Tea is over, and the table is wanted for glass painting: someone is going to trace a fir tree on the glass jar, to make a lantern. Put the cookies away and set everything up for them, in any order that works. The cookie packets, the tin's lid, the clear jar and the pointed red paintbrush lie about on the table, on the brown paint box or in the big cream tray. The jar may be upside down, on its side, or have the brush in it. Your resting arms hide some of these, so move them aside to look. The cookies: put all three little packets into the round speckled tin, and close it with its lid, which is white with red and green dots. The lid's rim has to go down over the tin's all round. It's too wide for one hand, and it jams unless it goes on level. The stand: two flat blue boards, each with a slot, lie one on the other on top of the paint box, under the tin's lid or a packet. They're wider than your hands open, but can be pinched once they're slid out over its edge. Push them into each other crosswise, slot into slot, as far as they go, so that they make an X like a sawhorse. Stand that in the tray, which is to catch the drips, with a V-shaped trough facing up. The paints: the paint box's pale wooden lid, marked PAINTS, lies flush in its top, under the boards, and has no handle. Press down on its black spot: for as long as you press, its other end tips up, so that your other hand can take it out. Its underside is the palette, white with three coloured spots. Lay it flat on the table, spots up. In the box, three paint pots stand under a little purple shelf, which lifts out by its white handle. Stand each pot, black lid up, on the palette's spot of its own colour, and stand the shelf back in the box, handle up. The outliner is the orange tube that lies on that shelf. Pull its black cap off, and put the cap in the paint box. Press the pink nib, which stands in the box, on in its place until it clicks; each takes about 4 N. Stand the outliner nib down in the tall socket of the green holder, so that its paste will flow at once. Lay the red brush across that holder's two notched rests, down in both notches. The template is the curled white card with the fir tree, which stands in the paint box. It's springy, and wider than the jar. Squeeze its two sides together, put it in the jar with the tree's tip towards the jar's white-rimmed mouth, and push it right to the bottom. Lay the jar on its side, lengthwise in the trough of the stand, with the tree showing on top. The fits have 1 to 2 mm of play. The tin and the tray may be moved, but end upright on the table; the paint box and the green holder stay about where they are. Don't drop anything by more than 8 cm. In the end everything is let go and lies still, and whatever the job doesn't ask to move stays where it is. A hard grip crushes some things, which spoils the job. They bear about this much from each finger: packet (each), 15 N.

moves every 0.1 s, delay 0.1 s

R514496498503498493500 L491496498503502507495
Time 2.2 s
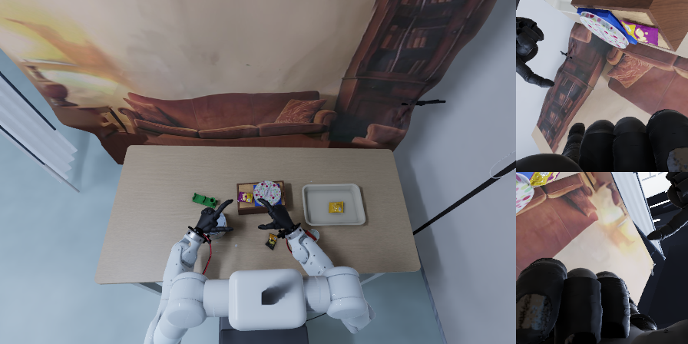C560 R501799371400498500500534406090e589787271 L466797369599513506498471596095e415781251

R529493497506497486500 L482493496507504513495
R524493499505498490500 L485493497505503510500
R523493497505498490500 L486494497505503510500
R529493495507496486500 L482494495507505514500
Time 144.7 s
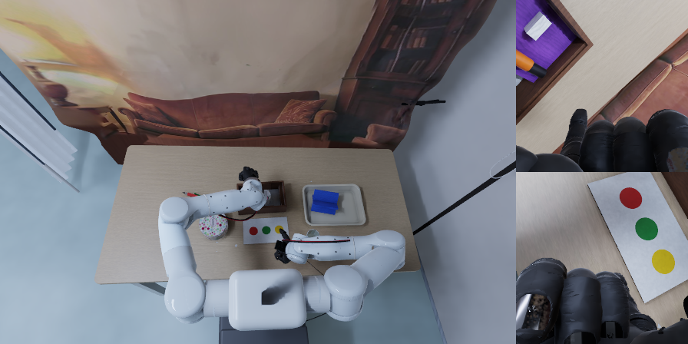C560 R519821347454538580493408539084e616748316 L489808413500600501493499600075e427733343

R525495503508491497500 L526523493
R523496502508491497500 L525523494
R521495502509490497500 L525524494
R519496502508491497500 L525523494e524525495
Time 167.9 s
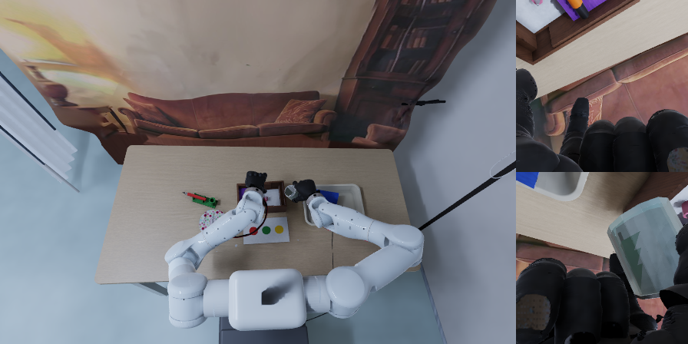C560 R550809402449585511489506401054e621732316 L498795407540590519489484598052e424776315

R542501501496502486490e507495488 L467514497492500497500e480503483
R538501501496503488490 L468514497493500497500e483503483
R535501502497503488490 L469515496492501496500
R535502501496503486490 L467514497491501496500
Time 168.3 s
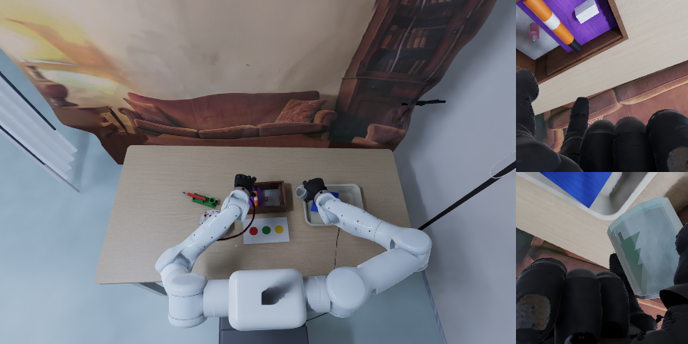C560 R563810402465594508489504401054e624729313 L487801404545589506491497600051e416777309

R533502501496503487490 L467513498492500497500
R529501502497503487490 L467514498492500498500
R527502501497503487490 L467516497491500497500
R523501501497503488490 L468515498492500497500
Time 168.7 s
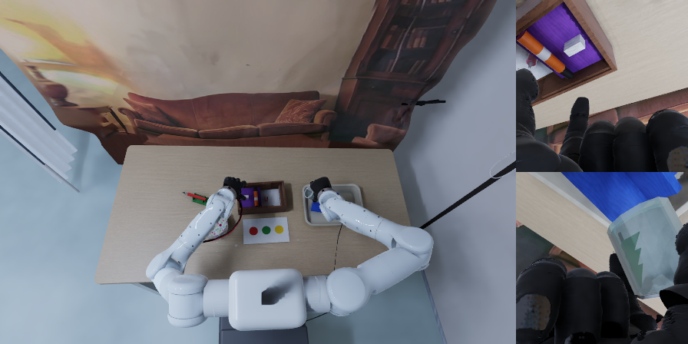C560 R573810402484599503489501401054e623726314 L475808402550586494493511599051e410775305

R516501501499503493490 L480508500496500499500
R516501501498503490490 L491502502
R521503499496504483490 L498499501
R519502501496504481490 L498499501
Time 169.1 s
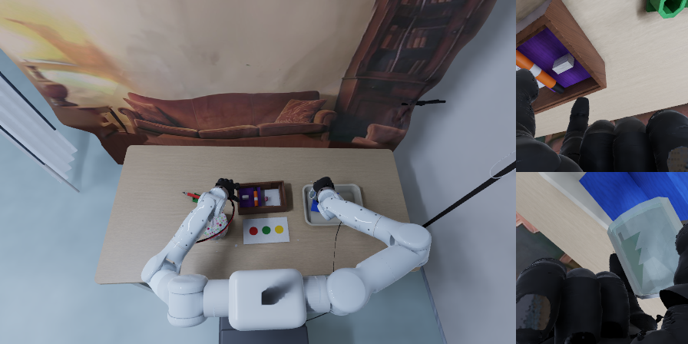C560 R579810402502600500487500401054e621725318 L470810401551586490494515599051e407774303

R517503501496504481490 L498499501
R516503501497504482490e485501521 L498499501
R515503501497504484490e486503518
R512504500498504488490
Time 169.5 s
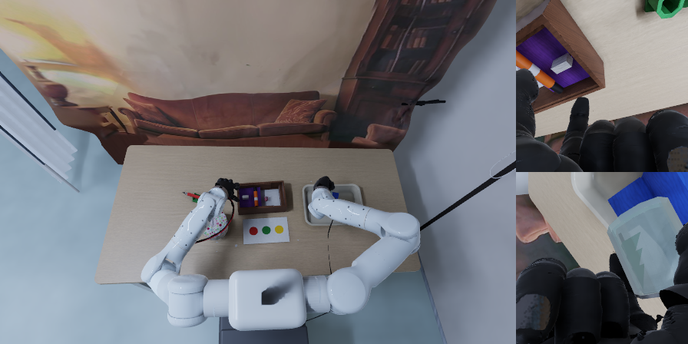C560 R583811402527596495484500401054e615724326 L470810402551586491493515599051e407774303

R511504500498504490490
R513504499498504490490
R513502501498504490490
R513502501498503491490
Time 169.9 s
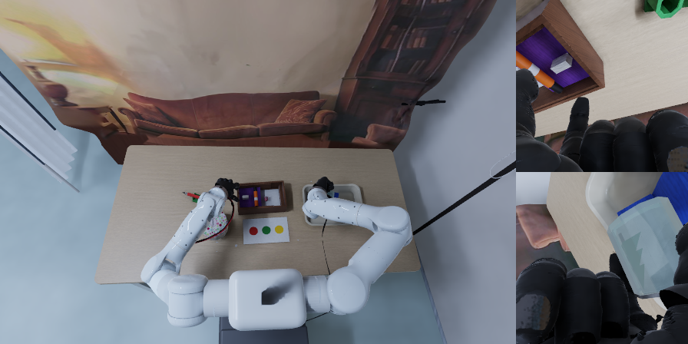C560 R586812402540591491481499402054e610724331 L470810402551586491493515599051e407774303

R510501502500502494490
R508501500500502498490
R506500500
R506500500
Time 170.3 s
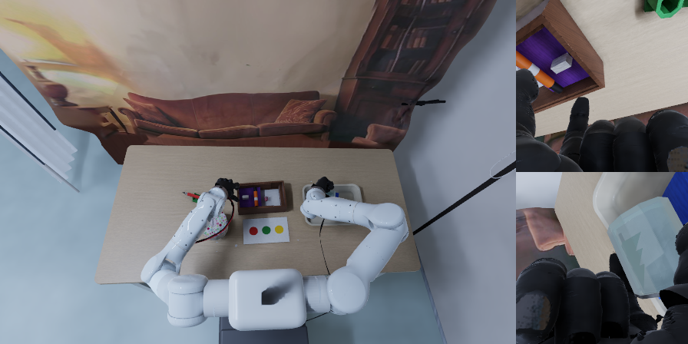C560 R587812403544589491481499402054e608724333 L470810402551586491493515599051e407774303

R506500500
R506500500
R504500500
R503500500
hold
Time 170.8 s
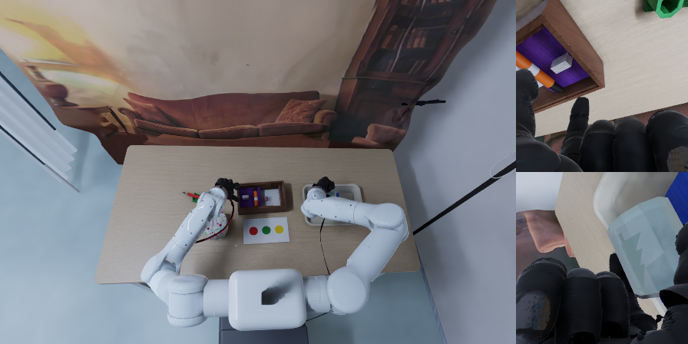C560 R588812403544589491480500402054e608724333 L470810402551586491493515599051e407774303

hold
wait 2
R500507500
R500513501
R498515500
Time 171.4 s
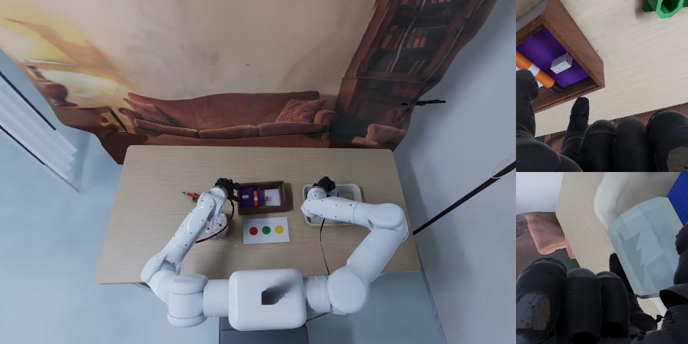C560 R588814403544589491479500402054e608725334 L470810402551586491493515599051e407774303

R498511500
R499509500
R499509500
R498509499
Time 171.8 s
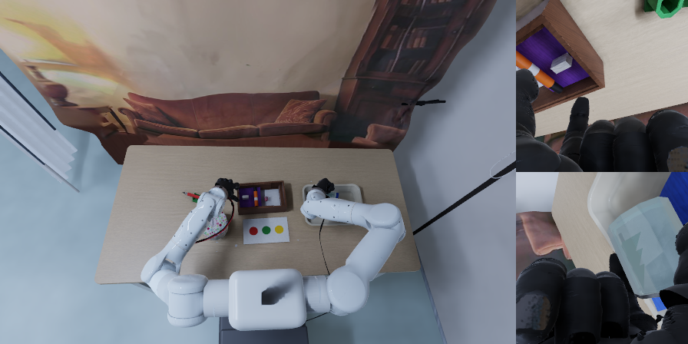C560 R589818403544589490479500402054e607727334 L470810402551586491493515599051e407774303

R498509499
R498509500
R498507500
R498504500500500500517
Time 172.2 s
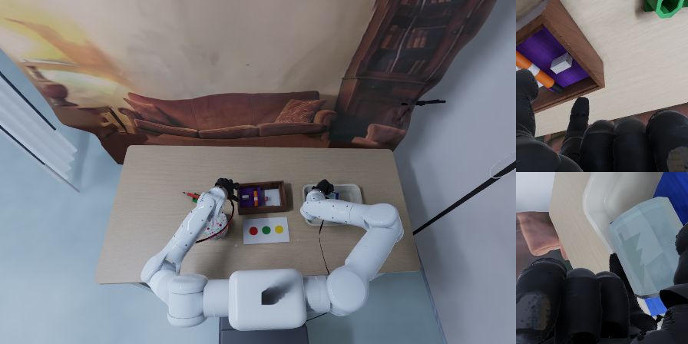C560 R589821403544589490479500402054e606729335 L470810402551586491493515599051e407774303

R498502499500500500517
R498502499500500500509
R498502499
R498502499
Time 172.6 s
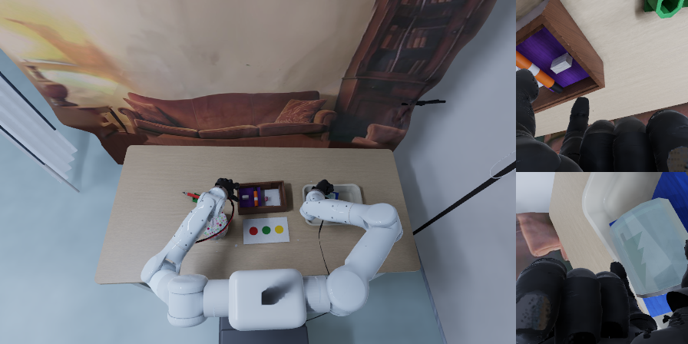C560 R588821403544589490478500402066e605729335 L470810402551586491493515599051e407774303

hold
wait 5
R500485500
R500469500
R494467503500496501500
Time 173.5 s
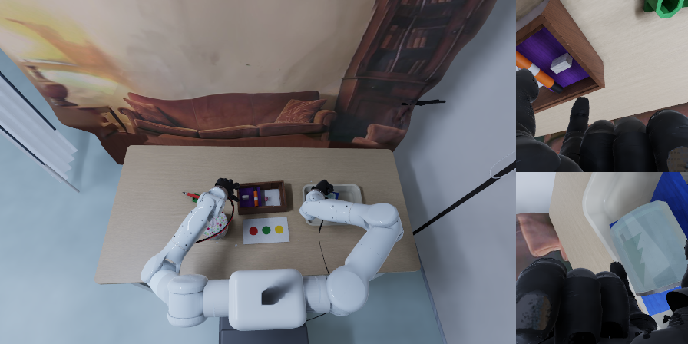C560 R588816403545589490478500402066e606727335 L470810402551586491493515599051e407774303

R488475503499493501500
R478487503498488502500
R471495504498484503500
R468501503497482503495
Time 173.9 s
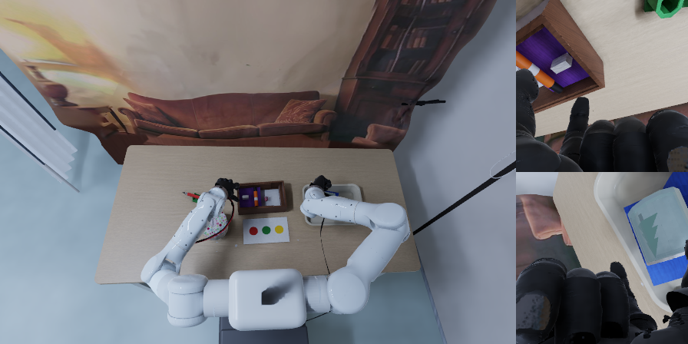C560 R580810404544590494494497400066e609722333 L470810402551586491493515599051e407774303

R467502503497481502495
R467502504498481502500
R466503503497482503500e501505499
R467503503497482503500e501505499
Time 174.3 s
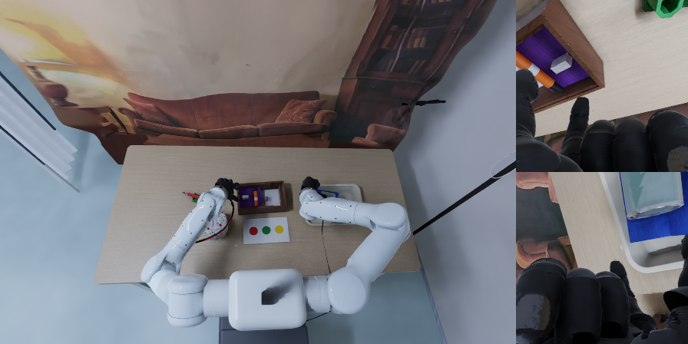C560 R566811405541591502522492403064e609722333 L470810402551586491493515599051e407774303

R467504503497482503500
R467504503497482503494
R467504504497482503494
R468503504497482502500
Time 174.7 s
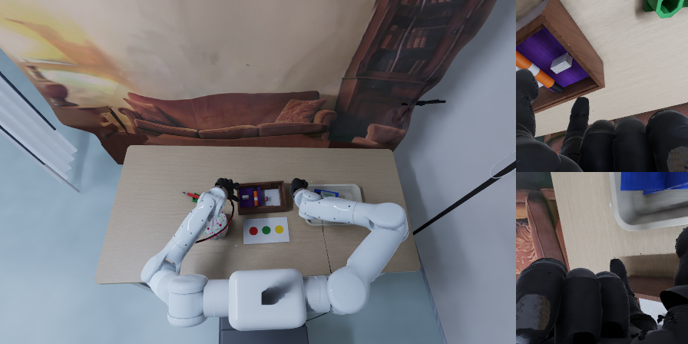C560 R552813406536593508548490413057e607723334 L470810402551586491493515599051e407774303

R468502505497482502500
R468502506498482503496
R469502506498482503500e493504506
R469503505497482502500
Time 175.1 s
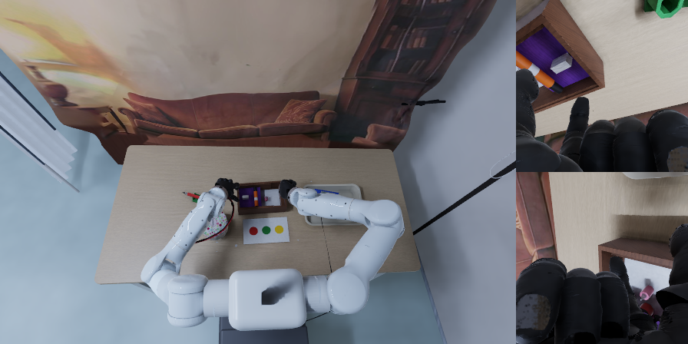C560 R538814407529595514570488429053e604723337 L470810402551586491493515599051e407774303

R468504505497482502500
R468503505497482502495
R469504505497482503495
R469504505497482503500
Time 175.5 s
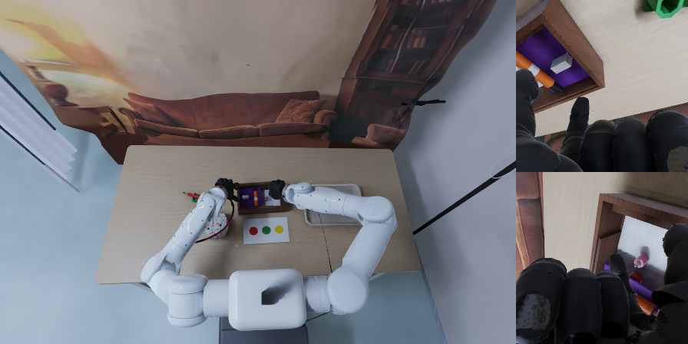C560 R524816409521596516587489452048e598724341 L470810402551586491493515599051e407774303

R470504505497483502500
R469504506497483502500
R469505506497482502500e476510512
R483503504499490501500e486509506
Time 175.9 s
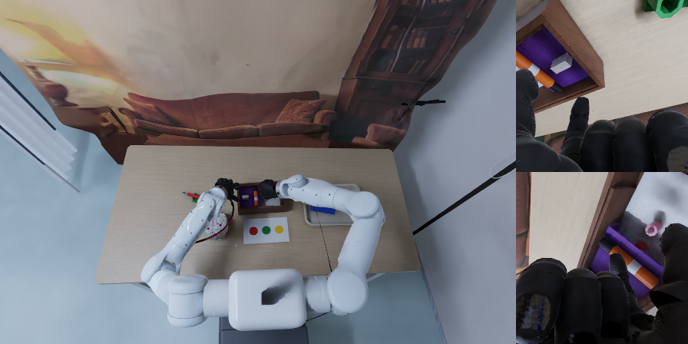C560 R510818410514598516597490478048e589726345 L470810402551586491493515599051e407774303

R485502504499492501494
R481502503498489502494
R481503504498490501500
R492503503499495500500
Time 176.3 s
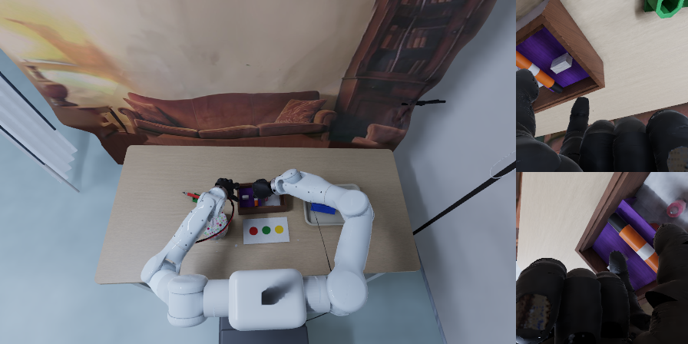C560 R503818411509598516599492491042e582728348 L470810402551586491493515599051e407774303

R493502502499495500500
R492503501499494501500
R491502501499495501500
R494502501499496500500
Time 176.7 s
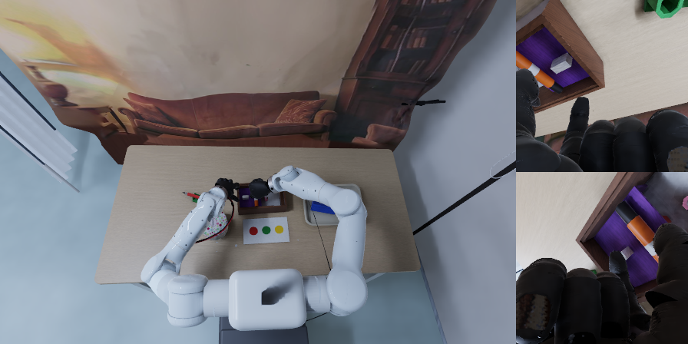C560 R499819411507599516600493499042e577729349 L470810402551586491493515599051e407774303

R494502501499496500500
R494502501499496500500
R494502501499496500500
R495502501499497500500
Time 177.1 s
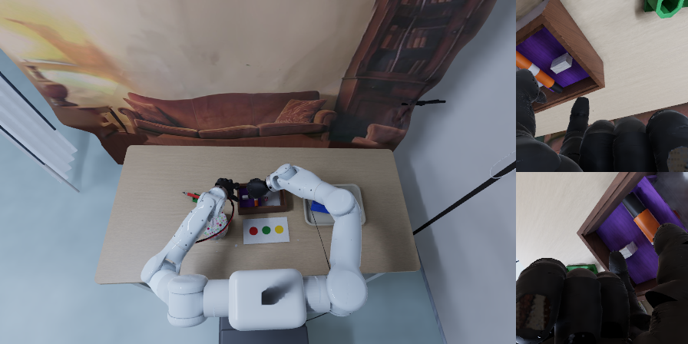C560 R495819412505599515600494506042e573730350 L470810402551586491493515599051e407774303

R498502501
hold
hold
hold
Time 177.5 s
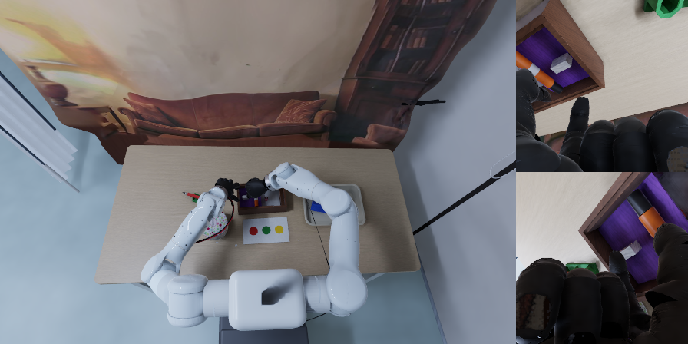C560 R495819412505599514600494506042e570732350 L470810402551586491493515599051e407774303

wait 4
R502513496500496500500
R503527493500493500500
R503531495499496500500
R502527499
R501519501501500500492
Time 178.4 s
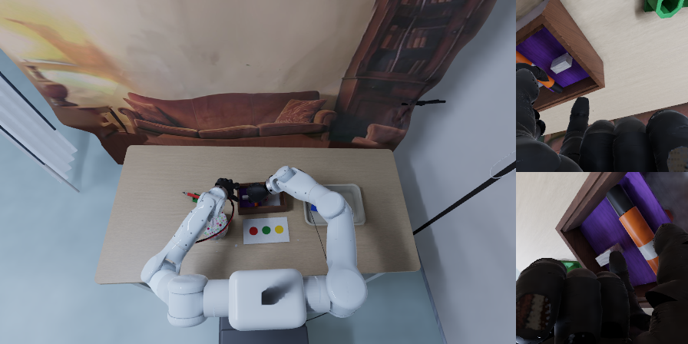C560 R496830410504599514599494513042e567737350 L470810402551586491493515599051e407774303

R500515501501500500492
R499509501500500500486
R500506500500500500489
R501502501500500500484
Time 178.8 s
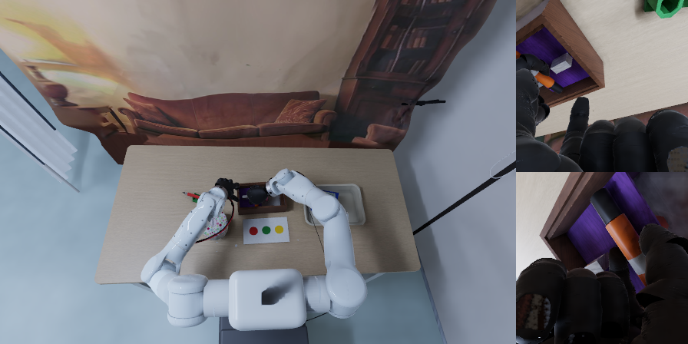C560 R496834410505599514599494513022e564741349 L470810402551586491493515599051e407774303

R500501501500500500488
R500500501500500500495
R500500500500500500495
R500500500500500500495
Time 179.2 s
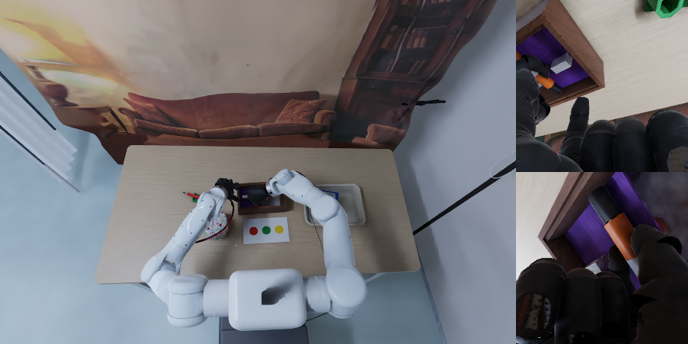C560 R496835410504599514599494513017e564741349 L470810402551586491493515599051e407774303

R500489500
R500479500
R499472502501500501504
R498472502
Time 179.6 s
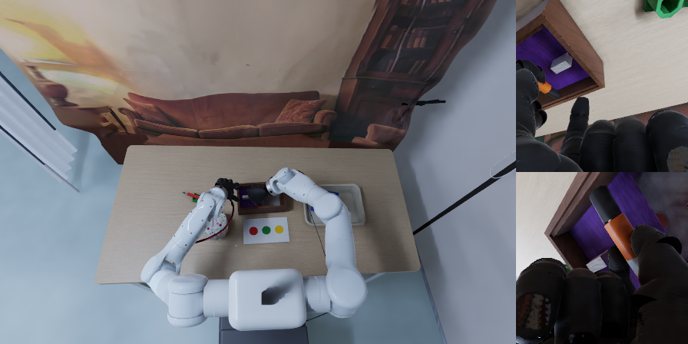C560 R496829410505599514599493513017e567738350 L470810402551586491493515599051e407774303

R498483501
R498492501
hold
R500498501
